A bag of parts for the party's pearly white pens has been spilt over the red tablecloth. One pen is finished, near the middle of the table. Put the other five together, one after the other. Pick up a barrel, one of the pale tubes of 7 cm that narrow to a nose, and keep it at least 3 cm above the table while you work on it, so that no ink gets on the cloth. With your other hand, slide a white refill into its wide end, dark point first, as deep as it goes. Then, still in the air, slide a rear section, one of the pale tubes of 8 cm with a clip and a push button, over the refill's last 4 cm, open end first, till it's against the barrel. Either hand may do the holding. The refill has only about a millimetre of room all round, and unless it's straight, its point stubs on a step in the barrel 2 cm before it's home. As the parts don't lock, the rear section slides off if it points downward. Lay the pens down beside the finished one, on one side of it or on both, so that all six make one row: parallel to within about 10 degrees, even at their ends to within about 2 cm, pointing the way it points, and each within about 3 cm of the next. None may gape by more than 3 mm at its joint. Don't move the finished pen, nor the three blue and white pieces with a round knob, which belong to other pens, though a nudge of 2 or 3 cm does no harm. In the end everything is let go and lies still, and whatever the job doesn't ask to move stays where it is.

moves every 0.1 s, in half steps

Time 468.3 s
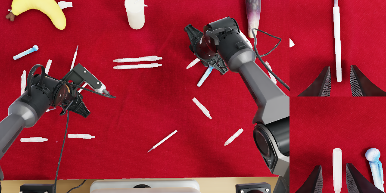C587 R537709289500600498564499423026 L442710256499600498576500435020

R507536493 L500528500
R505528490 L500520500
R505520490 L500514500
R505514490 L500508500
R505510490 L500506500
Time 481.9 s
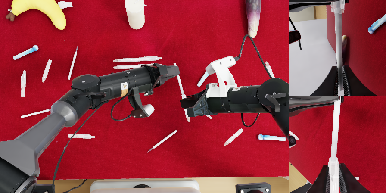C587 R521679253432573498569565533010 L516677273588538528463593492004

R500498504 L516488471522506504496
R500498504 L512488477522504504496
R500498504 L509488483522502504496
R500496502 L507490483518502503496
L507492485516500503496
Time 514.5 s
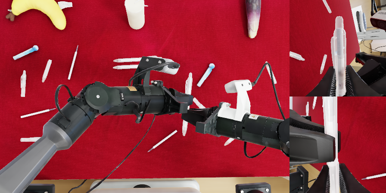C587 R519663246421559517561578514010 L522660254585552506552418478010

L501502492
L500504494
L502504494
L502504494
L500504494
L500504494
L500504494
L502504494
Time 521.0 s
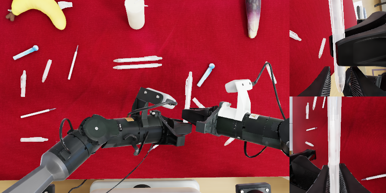C587 R519663247421559518561578514010 L521664239585553506552418477021

L500500504
L500500500500500500478
L500498500500500500478
L500500500500500500490
L500500500500500500490
L500500500500500500490
R500500500500500500514
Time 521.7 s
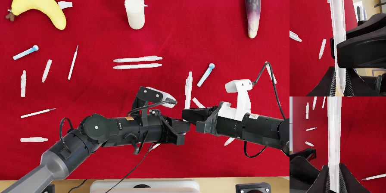C587 R519663247421559518561578514010 L521664239585552506552418477010

R500500500500500500513
R500500500500500500510
hold
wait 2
R518486495
R537474493
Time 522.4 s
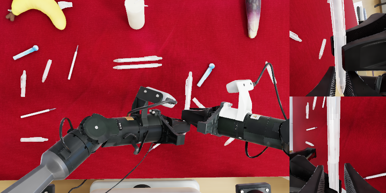C587 R521663246421559518561578513022 L521664239585552506552418477010

R534484483488500497500 L502506500510512505490
R520500476475500492500 L504512502519526510490
R506516474465502487500 L502518504525536514490
R500524476461506483500 L498524500527542516490
R496532476462508479500 L492528499527542516490
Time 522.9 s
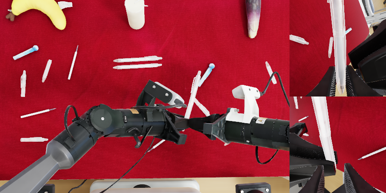C587 R524664240426567506567575497022 L522667241582558499552426458010

R494536475462508477500 L490532501527542518490
R496540480462510475500 L483536507526542520490
R497540484464512473500 L479540510526540522490
R499540486468516471500 L471542514524540524490
R499540488470516469500 L467544515524540526490
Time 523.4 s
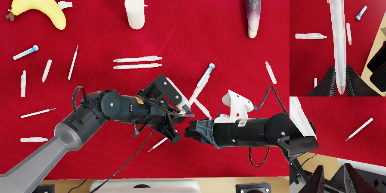C587 R524672233439578490577557473022 L518675244571569490547442433010

R499542492475518466500 L462546521524538526490
R498542496477520464500 L458548523524538528490
R500542498481522464500 L452550528522538530490
R500542502483524462500 L447550532521536532490
R498542504487526463500 L441550537521534534490
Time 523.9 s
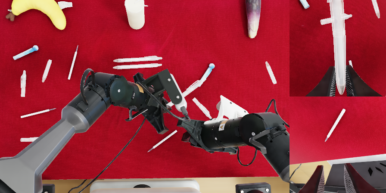C587 R524681229458589481584530455022 L510684250554583486537462415010

R496542506491526461500 L436550541521534534490
R493542507495528461500 L434548545519532534490
R491540511499528464500 L430548548517532536490
R491528513502522476500 L447534534512522527490
R489528515506522476500 L447530534512520527490
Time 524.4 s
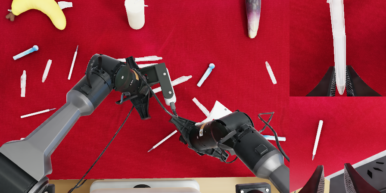C587 R524689227478595480580506440022 L498693260533594489526480406010

R485530515510522475500 L443530539512520529490
R485526515510520479500 L451526534510518525490
R481530516512522481500 L443528537510518527490
R477530516514520481500 L441528539512518527490
R475530516515520483500 L443526539512518527490
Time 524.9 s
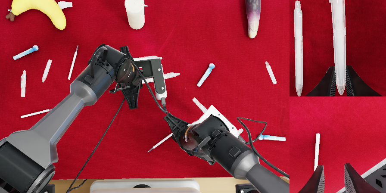C587 R522695228492599486571496430022 L489698267516598493517491402010

R473530516515520485500 L449524534510514525490
R473530516515518489500 L458522527506512521490
R473528514515514493500 L464518521505510516490
R475524512514512495500 L470514518503508514490
R477518512512508497500 L473512516503506512490
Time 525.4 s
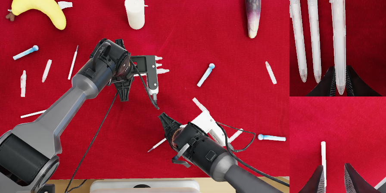C587 R520701228500600494563495423022 L482702273505600497511497401010

R481512511508506501500 L479508510503504510490
R481512511506504500500 L483508507501504508490
R481514509506502502500 L486510505502504506490
R481516509506502502500 L485514507502504506490
R483518509508502503500 L485514507502504506490
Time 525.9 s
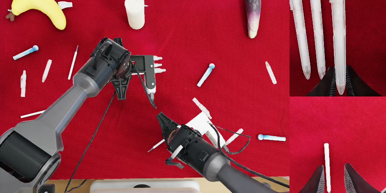C587 R518703228501600496561496421022 L480704274502600498509498400010

R485514507506502502500 L487514507502504506490
R490510505 L490508505
R492506503 L494504504
R494506502 L496500504
R494506502 L496500504
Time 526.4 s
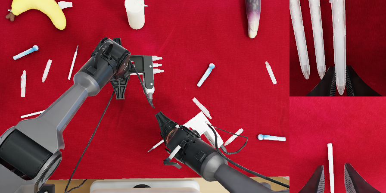C587 R517704229501600498560498420022 L478706274500600497508497400010

R494504502 L496500504
R496504502 L496500504
hold
hold
hold
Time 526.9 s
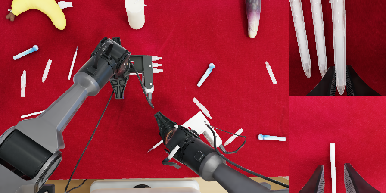C587 R517705229500600498560499420022 L478706274499600498507498400010

hold
L498512500
L496524502
L494534500
L492542497
L492538495
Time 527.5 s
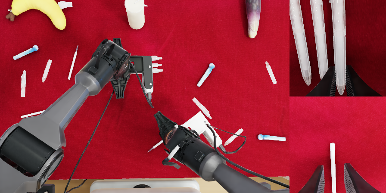C587 R517705229500600498560499420022 L478709275499600499507499400010

L494534496
L496524496
L496518496
L498512494
L500508494
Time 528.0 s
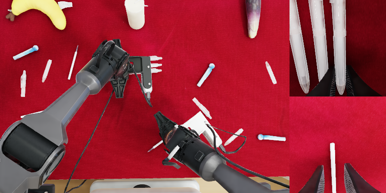C587 R517705229500600498560499420022 L477713275499600499507499400010

L500506494
L502506494
L502506494
L504504494
L504504494498500502514
L504504494498500502507
L505506492498500502505
L505504492
L505504492
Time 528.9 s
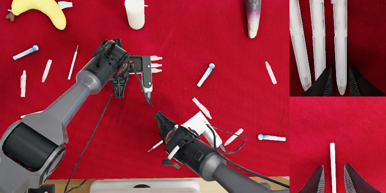C587 R517705229500600498560499420022 L477713276499600500507500400017

L503504492
L503490492
L502474494
L500458494
L500442500
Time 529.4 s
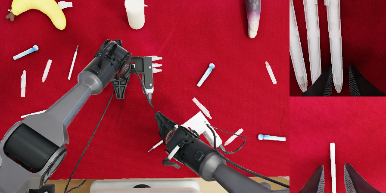C587 R517705229500600498560499420022 L477711275498600497507498400017

L485436509502490498500
L473436516504482498500
L448446522504468498500
L427454528502456498500
L413464529502450498500
